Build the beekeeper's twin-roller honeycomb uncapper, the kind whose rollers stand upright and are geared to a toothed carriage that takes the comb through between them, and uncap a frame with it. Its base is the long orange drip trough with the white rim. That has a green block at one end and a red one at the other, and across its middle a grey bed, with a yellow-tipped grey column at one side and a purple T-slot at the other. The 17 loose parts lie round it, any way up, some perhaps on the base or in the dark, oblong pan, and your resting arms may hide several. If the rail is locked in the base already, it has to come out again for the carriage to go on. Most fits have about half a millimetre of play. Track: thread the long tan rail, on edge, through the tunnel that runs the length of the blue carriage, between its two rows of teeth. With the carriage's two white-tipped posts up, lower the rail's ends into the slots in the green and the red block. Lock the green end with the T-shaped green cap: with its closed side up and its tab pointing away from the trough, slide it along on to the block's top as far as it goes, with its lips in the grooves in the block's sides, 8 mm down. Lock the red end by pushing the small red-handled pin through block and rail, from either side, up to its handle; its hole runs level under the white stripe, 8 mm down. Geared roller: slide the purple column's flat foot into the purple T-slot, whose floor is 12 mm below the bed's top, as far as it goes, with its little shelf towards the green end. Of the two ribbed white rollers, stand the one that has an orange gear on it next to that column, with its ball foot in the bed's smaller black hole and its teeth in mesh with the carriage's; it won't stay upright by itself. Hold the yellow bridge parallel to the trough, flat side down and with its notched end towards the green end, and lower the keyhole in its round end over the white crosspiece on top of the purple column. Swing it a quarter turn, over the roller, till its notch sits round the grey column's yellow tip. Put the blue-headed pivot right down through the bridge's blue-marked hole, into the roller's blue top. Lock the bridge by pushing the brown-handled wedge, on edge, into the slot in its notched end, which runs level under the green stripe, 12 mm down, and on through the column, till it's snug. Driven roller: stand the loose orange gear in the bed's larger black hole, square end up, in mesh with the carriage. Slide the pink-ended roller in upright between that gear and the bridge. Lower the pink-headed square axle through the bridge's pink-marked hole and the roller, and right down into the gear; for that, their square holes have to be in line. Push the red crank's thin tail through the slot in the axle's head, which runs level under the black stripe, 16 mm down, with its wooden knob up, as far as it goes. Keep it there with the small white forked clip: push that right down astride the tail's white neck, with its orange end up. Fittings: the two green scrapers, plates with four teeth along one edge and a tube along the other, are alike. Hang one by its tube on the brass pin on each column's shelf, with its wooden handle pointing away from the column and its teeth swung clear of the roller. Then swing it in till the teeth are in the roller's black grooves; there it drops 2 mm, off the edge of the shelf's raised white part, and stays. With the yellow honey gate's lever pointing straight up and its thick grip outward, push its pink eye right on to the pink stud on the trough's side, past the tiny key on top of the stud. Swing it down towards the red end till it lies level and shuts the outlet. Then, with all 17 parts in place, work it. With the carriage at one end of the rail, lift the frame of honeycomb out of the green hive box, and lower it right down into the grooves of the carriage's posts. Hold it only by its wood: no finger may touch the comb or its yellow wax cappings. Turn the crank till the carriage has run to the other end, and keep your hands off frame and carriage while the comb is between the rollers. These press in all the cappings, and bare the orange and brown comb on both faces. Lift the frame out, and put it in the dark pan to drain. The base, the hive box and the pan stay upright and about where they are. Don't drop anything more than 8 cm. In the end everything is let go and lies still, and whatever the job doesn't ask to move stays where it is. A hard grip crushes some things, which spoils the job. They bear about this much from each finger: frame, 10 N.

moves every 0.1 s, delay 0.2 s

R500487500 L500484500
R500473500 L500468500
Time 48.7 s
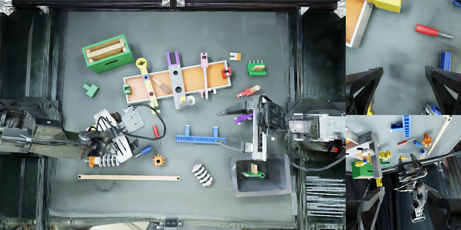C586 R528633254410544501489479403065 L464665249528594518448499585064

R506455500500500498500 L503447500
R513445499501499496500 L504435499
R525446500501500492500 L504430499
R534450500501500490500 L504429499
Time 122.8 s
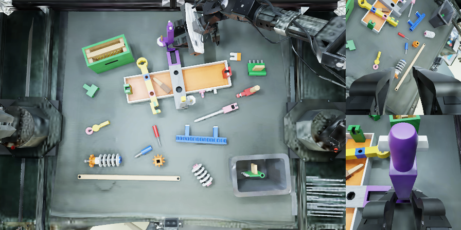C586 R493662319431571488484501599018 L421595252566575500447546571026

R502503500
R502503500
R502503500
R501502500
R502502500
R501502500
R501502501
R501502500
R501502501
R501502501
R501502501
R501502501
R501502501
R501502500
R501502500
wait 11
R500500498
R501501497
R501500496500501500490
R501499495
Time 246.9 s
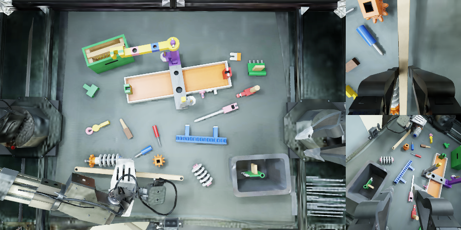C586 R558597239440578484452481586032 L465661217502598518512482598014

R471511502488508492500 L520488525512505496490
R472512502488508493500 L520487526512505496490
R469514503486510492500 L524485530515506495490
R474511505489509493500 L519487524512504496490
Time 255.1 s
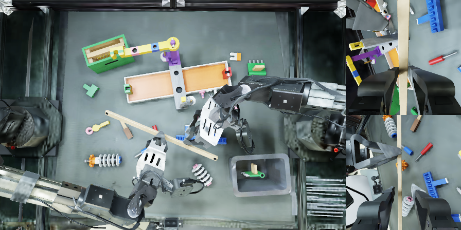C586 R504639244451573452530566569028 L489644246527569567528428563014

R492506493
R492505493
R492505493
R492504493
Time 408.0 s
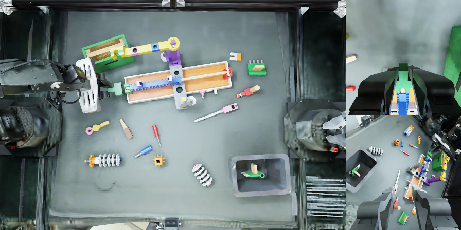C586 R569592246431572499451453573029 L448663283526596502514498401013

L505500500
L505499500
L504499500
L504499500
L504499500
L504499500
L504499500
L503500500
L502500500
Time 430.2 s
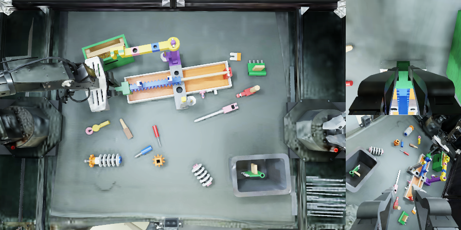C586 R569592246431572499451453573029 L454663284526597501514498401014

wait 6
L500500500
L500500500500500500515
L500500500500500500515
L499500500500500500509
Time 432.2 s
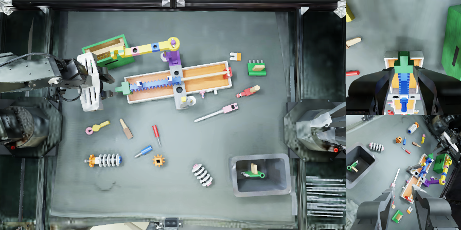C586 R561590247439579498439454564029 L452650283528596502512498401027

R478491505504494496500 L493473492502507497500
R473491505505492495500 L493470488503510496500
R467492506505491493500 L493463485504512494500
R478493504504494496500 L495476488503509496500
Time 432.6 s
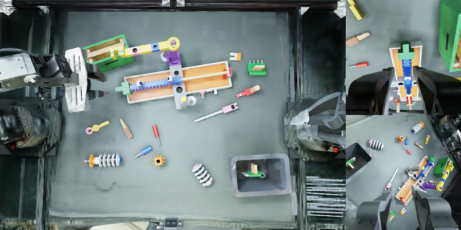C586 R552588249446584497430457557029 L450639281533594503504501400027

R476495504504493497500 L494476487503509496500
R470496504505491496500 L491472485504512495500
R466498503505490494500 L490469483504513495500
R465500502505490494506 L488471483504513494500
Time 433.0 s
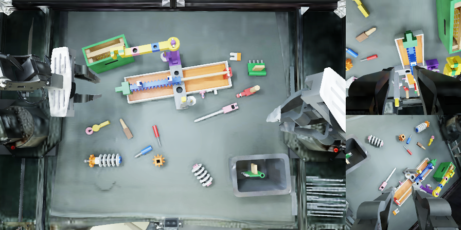C586 R541589251453588497422460548029 L448628277539592503492507401027

R464502502505489495506 L487472482505513494500
R465503502505489495500 L486472482505513494500
R465506501505489495500 L486473481505513494500
R466508500504489495500 L484475482505513494500
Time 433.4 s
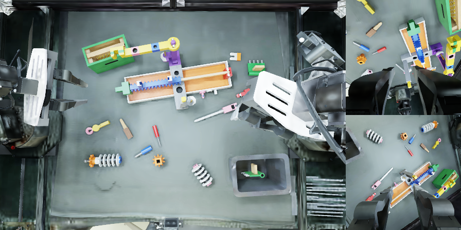C586 R528594252464593496412467535034 L444617271548588502478514403027

R466508500504489496500 L484476482506513495500
R468510500504490496500 L483478483506512495500
R469512500504490496500 L482479482506513494500
R470511498504490497500 L481481483506513494500
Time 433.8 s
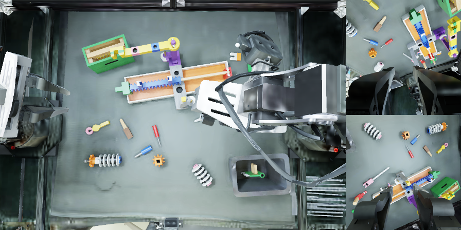C586 R516601253474596496406475522034 L438607265555584501466523409027

R471514498503490497505 L480482484506512495500
R472515498503490497505 L480483483507512495500
R473515498503490497500 L480484483507513495500
R475516498503491497500 L481487485507512495500
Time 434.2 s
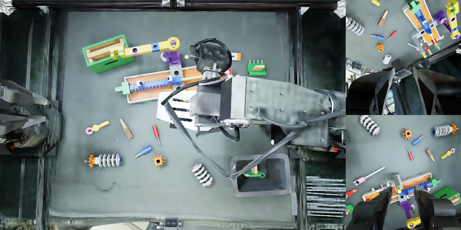C586 R505611253483598497402483510038 L431599259562578499457534416027

R477517497503491497500 L482490488506510496500
R477517497503491498500 L484490488506510497500
R479517496502490498500 L490496493504507499500
R480518496502491498500 L497501497503504501500
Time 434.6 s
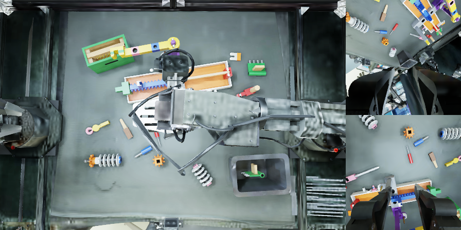C586 R497623252492600498400492498038 L424593254568573497450543425027

R481517497502491498500 L501503502
R482518496502491498500 L502504500
R483518495502491498500 L502504499
R484519495501492499500 L502504500
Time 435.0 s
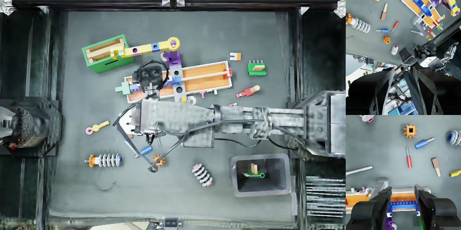C586 R491636251500600499401500487038 L423592253569573496448545427027

R486519496501492499500 L502504500
R487519496501493499500 L502504501
R487515497502493500500 L502504501
R491502497501495502500 L502504501
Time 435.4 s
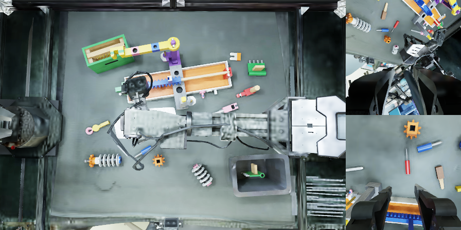C586 R487650251508600500403508477038 L423592253569573496448545428027

R493497498501497503500 L502504501
R493497499501498504500 L502504501
R494497499500498504500 L502504501
R495493499500499504500 L502504501
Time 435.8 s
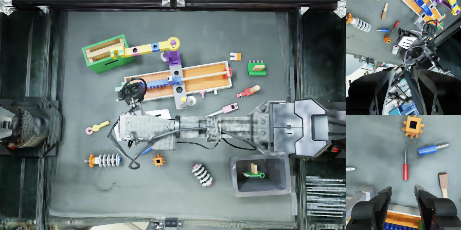C586 R486658250511599501404511473038 L423592253569573496448545428027

R497493499500499504500 L502504501
R499494499500500503500 L502504501
R499493499 L502504501
R499492499500500502500 L502504501
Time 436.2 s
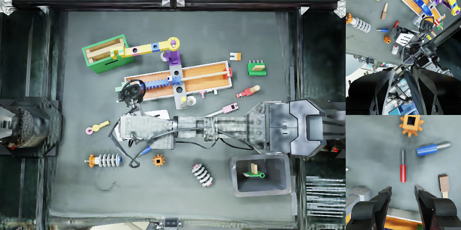C586 R485662250510599501404510472038 L423592253569573496448545428027

R499490499 L502504501
R499490499500500502500 L502504501
R499490499500500502500 L502504500
R499490499 L502504500
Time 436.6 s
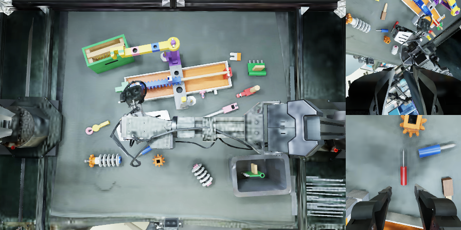C586 R486665250511599501405511472038 L423592253569573496448545428027

R498486499 L502504500
R497484499 L502504500
R497483499 L502504500
R497483499 L502504500
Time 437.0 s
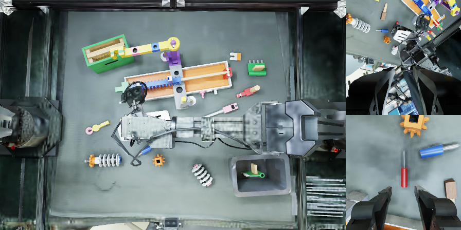C586 R486666250512599501405512472038 L423592253569573496448545428027

R497483499 L502504500
R497482499500500503500 L502504500
R497483499 L502504500
R497484500 L502504500
R496484500501500503500 L502504500
R495484500501500504500 L502504500
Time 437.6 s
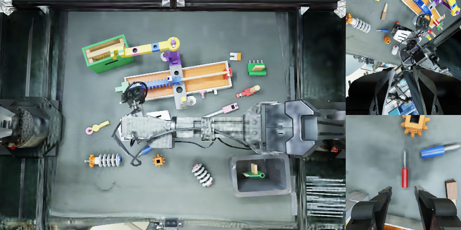C586 R486666250513599501405513472038 L423592253569573496448545428027

R495484499500500504500 L502504500
R495484499500500504500 L502503501
R495484499500500504500 L501502500
R495484499500500504500 L500502501
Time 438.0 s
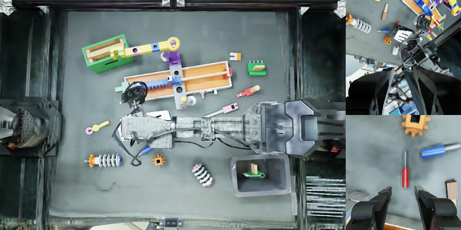C586 R486666250513599501405513472038 L423592253568573496447545428027

R496484499500500503500
R496484499500500503500
R495483500501500504500
R495483500501500504500
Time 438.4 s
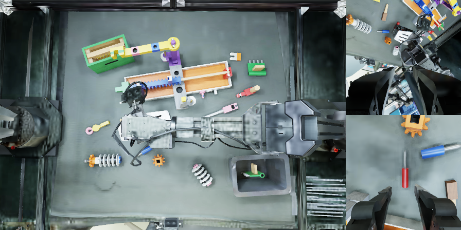C586 R486666250513599501405513472039 L423593253568574496447545428027

R495484499500500504500
R496484499500500504500
R495484499500500504500
R495484499500500504500
R496484499500500503500
R496484499500500503500
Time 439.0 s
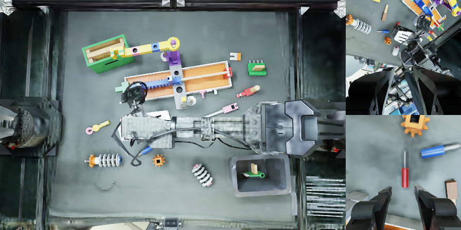C586 R486666250513599501405513472039 L423593253567574496447545428027

R496484500501500503500
R495484500501500504500
R493475501500499506500
R491465502500499507500
R491466502500499507500
R492468502500500507500
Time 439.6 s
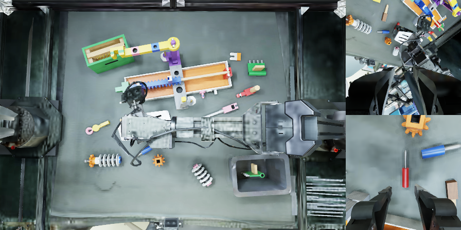C586 R486666250513599501405513472039 L423593253567574496447545428027

R494476502500500506500
R495481501500500505500
R496483501500500504500
R497486500501501503500
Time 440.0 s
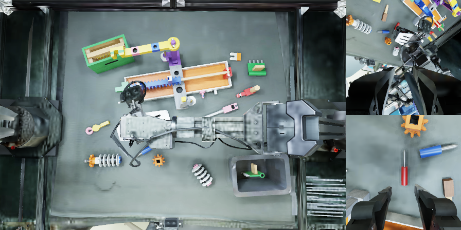C586 R486664250512599501405512472039 L423593253567574496447545428027

R498489500
R498491499501500502500
R499491499
R499490499
R499490499
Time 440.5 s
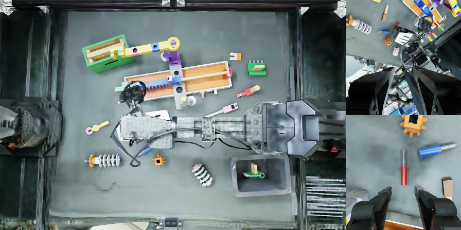C586 R485665250512599502405512472039 L423593253567574496447545428027

R499490499
R499490500
R499489500
R498489500
R498489499
R498489500
R498489499
R498489499
R498489499
R498490499
R498490500
R498490501
R499491501
R498490501
R498490501
R498490501
R498490501
R498490501
R498490501
R498490501
R498490501
R498490501
R498490501
R498484504499501503500
R497478507499501504500
R497479507499500504500
R497485506
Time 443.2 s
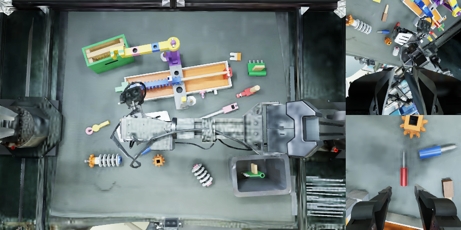C586 R485663249511599501405511472039 L423593253567574496447545428027

R498490505
R498494503500501501500
R499496502
R498498500
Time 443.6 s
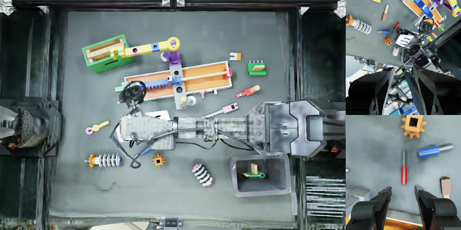C586 R485662250511599501405511471039 L423593253567574496447545428027

R498499501
hold
hold
hold
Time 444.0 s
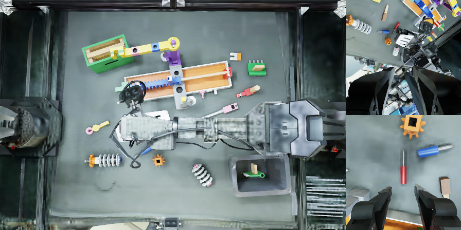C586 R485662250510599501405510472039 L423593253567574496447545428027

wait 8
R501502500
R501505500
R500504501
R500504501
R500505500
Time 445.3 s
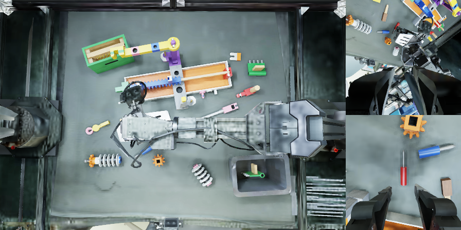C586 R486664250510599501405510472039 L423593253567574496447545428027

R500505500
R501506500
R501507500
R500505500
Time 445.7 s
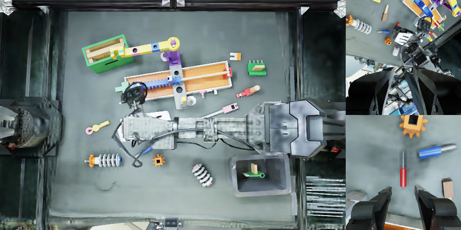C586 R486666250510599501405510472039 L423593253567574496447545428027

R501506501
R501507501
R501507500
R500507501
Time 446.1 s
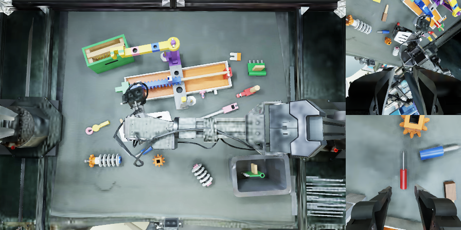C586 R486668250510600501405510472039 L423593253567574496447545428027

R501508501
R501508501
R501510501
R501510501
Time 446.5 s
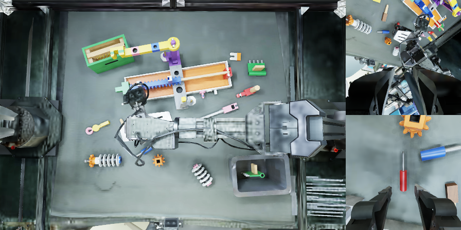C586 R486670250509600501405509472039 L423593253567574496447545428027

R502511501
R502511501
R502510501
R501510501
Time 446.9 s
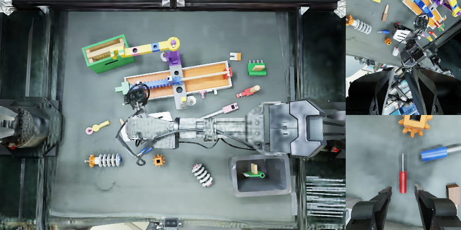C586 R486671249509600501404508472039 L423593253567574496447545428027

R502510501
R502512501
R502512501
R502511501
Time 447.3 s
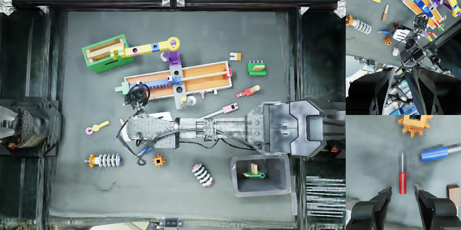C586 R486672249508600501404508472039 L423593253567574496447545428027

R503511501
R503510501
R502509501
R502509501
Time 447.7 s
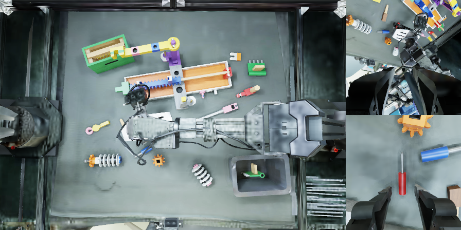C586 R486673249508600501404508472039 L423593253567574496447545428027

R502509501
R502508502
R502508501
R502509501
R502509501
R502509501
R502509501
R502508502
R500500500500500500500
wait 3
R500501500500500500462
R500501500500500500462
R501501500500500500476
R501501500500500500489
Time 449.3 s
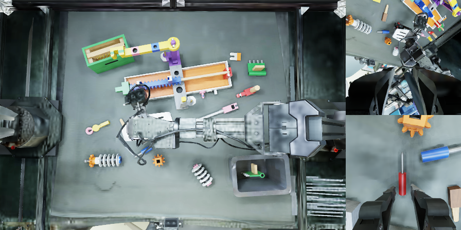C586 R486673249508600501404508472013 L423593253567574496447545428027

R500500500500500500489
R501501500500500499489
hold
hold
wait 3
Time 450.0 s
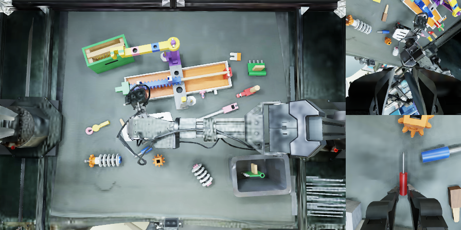C586 R486673249508600501404508472013 L423593253567574496447545428027

hold
hold
R499485500
R499469500
R503450501500500502490
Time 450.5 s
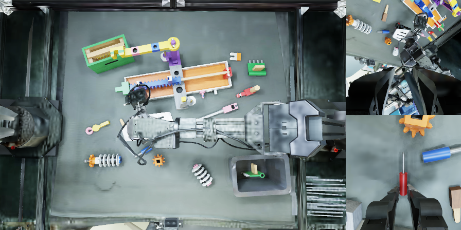C586 R486672249509600501405509472013 L423593253567574496447545428027

R506435502500500504490
R511427506501500505490
R517428510501500505490
R522432515502500504490
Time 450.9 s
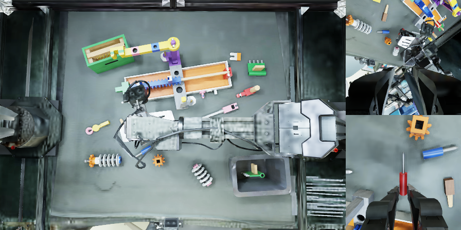C586 R489656250509600501404509472013 L423593253567574496447545428027

R528437520502500503490
R533443524502500502490
R537446526503500502490
R540451530504501501490
